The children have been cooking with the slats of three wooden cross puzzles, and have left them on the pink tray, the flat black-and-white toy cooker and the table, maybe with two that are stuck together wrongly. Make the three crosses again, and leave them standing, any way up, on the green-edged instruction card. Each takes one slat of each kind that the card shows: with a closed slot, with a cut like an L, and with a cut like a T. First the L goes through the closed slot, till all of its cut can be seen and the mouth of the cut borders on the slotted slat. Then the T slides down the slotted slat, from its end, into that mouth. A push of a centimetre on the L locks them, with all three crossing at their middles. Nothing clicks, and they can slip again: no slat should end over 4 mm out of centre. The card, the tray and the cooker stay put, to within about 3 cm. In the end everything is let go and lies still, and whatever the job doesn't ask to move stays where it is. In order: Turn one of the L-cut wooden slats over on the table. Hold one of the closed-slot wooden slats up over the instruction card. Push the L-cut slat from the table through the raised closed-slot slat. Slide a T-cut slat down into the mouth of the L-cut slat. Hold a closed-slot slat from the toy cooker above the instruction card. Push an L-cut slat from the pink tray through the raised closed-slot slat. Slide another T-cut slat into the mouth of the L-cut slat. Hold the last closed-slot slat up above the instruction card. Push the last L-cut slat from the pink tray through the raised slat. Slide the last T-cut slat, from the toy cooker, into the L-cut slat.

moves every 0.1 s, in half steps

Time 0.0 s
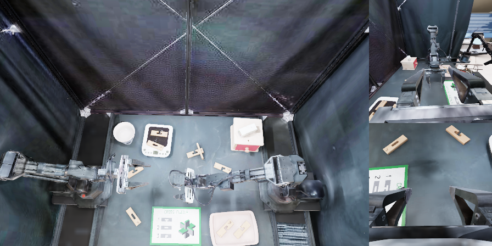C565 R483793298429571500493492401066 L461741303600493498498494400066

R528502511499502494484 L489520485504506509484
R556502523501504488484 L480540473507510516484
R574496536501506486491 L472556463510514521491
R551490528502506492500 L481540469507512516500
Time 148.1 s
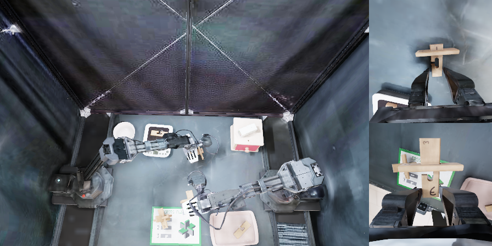C565 R505767272472596500406473478027 L505812348517598505530500405038

L487528495499500506500
L487528495498500508500
L489526495499500506500
L489526495499498506500
L489526495499498506500
L489526495499500506500
L491526496499500506500
L489526495499500506500
L489526495499498506500
L489526495499498506500
L489526493497498505500
L489526495499500506500
L489526495499500506500
L489526493499500506500
L489526495499498506500
L489526495499498506500
L489524495499500506500
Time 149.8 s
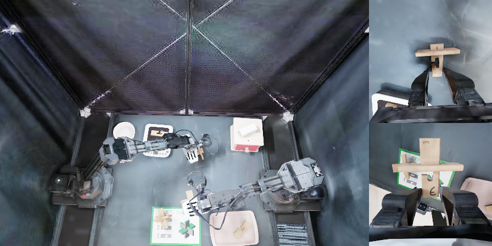C565 R505767272472596500406473478027 L505812348517598505530500405038

L489524495499500506462
L489524495499500506462
L489526495498500508472
L489526495498500508473
L489524495499500506473
L490524498499500506490
L489526495498500508490
L488524497499500506490
L488524497499500506490
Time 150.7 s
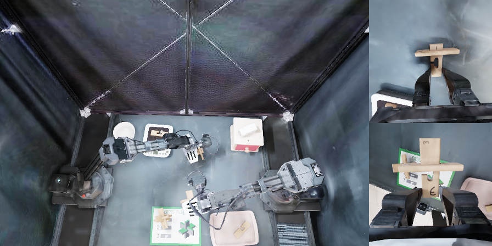C565 R505767272472596500406473478027 L505812348517598505530500405028

L495486497499500504490
L503446497500502500490
L480440481498502510490
L464440469494502515490
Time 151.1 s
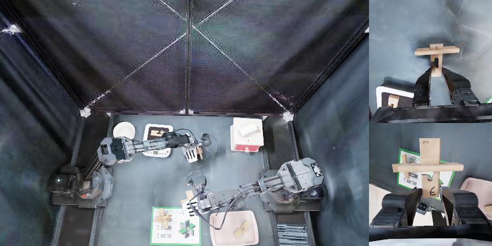C565 R505767272472596500406473478027 L501807346512599504530500405028

L447460455493504521490
L437474446493504521490
L430486439493504521490
L453490454497502514490
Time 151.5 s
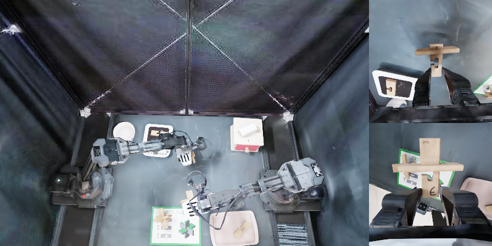C565 R505767272472596500406473478027 L491803339501600500528499404028

L453494456496504516490
L441496451496506518490
L431498445495506521490
L449498455496504516490
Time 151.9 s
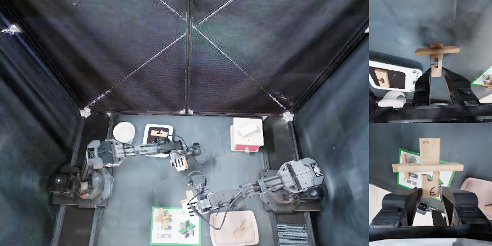C565 R505767272472596500406473478027 L482803333491600497526500403028

L447500455496506516490
L437502453496508518490
L429504444495510521490
L448504457496506516490
